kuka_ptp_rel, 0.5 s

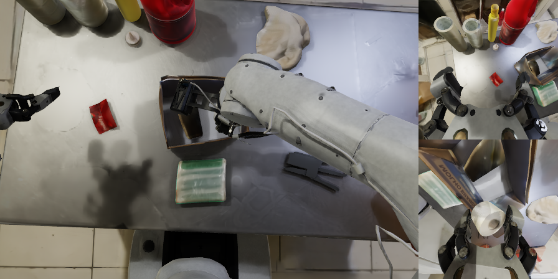R joints -140 85 126 -89 29 -16 43, 426 -48 149, 3 12 -99, 96 -28 0, 73. L joints 81 -51 -110 -124 34 -4 -73, 458 340 288, 77 -25 -58, -28 -96 3, 120. Camera 299 2 861, 9 -2 -100, 2 -100 2

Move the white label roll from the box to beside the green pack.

R: PTP_REL {A1 3.77, A2 -3.91, A3 0.27, A4 -8.98, A5 12.24, A6 18.91, A7 -0.72}
R: GRIP(31.1)
